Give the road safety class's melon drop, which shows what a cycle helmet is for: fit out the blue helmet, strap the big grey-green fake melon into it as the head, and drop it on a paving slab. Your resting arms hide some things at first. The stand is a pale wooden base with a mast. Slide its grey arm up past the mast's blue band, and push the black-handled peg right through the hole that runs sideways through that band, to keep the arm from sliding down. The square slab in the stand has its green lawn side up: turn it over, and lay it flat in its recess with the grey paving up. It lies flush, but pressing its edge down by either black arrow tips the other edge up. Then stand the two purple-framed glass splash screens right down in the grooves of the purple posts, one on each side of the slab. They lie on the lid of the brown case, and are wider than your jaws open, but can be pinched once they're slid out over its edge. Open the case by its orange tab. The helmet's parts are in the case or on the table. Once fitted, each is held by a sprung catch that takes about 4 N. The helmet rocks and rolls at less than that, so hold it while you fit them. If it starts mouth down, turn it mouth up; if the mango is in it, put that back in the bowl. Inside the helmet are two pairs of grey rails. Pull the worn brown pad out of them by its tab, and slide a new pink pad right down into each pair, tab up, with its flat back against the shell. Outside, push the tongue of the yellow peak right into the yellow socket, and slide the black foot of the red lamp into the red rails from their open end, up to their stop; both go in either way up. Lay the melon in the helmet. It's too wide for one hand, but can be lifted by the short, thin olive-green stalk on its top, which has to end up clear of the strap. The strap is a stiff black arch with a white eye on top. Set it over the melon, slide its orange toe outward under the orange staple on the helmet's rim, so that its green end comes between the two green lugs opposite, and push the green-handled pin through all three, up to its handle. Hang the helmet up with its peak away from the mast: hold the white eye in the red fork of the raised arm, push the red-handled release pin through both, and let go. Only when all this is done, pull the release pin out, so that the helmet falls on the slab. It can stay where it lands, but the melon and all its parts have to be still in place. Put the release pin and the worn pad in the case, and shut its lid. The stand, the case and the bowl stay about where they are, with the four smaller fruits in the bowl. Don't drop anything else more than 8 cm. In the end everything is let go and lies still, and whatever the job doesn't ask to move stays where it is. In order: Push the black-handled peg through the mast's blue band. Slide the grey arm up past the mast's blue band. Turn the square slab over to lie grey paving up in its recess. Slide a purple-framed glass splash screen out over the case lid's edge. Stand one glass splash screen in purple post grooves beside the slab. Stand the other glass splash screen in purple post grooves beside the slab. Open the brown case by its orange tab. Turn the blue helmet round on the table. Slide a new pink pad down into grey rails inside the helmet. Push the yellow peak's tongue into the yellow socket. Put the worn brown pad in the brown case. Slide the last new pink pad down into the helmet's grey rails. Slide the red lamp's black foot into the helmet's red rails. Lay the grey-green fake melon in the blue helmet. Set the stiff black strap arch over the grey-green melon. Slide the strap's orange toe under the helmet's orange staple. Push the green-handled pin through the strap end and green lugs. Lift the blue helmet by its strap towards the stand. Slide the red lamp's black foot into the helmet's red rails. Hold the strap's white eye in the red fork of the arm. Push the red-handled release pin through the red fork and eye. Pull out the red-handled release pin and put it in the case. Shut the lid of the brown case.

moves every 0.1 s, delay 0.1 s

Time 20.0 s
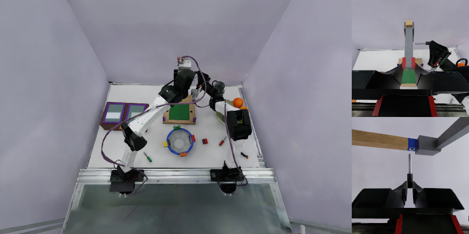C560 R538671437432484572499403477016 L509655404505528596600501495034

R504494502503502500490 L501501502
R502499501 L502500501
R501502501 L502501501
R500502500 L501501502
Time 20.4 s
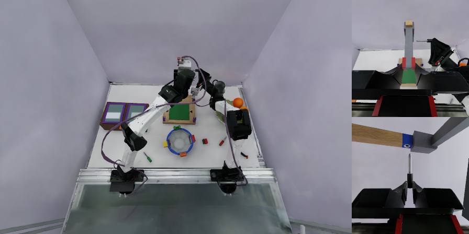C560 R539670437434481572499403474016 L509655404505528596600501495034

L501501502
L501501502
L502501501
R496502501 L501500501
R493503502500500501490 L501501502
R491504504 L501501502
R491504504 L501500501
R489502502 L502501501
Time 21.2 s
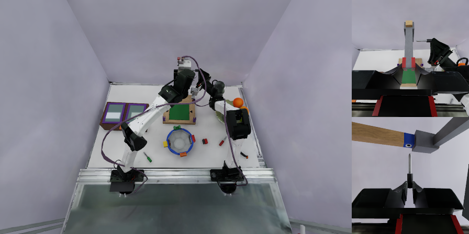C560 R538671438434482573499403475016 L509655404505528596600501495034

R489499500 L502500501
R488497500 L501501502
R491498500 L501500502
R493499500
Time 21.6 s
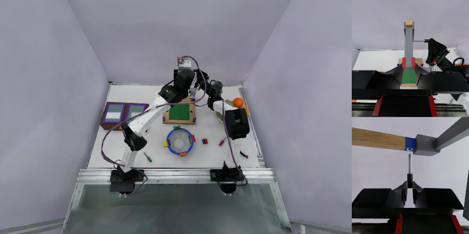C560 R535671439434481573500403474016 L509655404505528596600501495034

R496500500 L502500501
R497500500 L502501501
R497500500 L502501501
R497500500 L501501502
R497500500 L501501502
R497500500 L501501502
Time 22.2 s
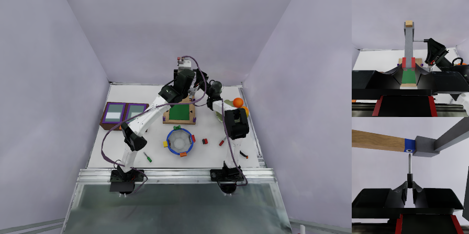C560 R535671439434481573500403474016 L509655404505528596600501495034

L502501501
L502501501
L502501501
L501501502
R500503500 L501501502
R499504500500499500490 L501500502
R499503500 L501501501
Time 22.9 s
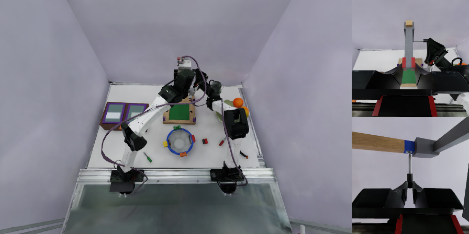C560 R534671439434481573500403474016 L509655404505528596600501495034

R499502500 L502500501
L502501501
R499497499 L501501502
R500497499 L501501502
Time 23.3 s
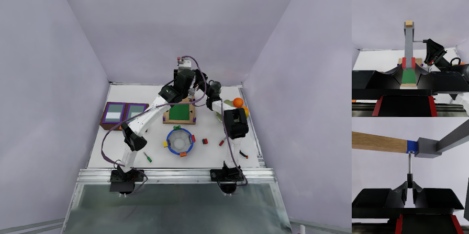C560 R534672439434481573500403475016 L509655404505528596600501495034

R499497499 L501501502
R499498499 L502501501
R499498499 L501500501
L502500501
L501501502
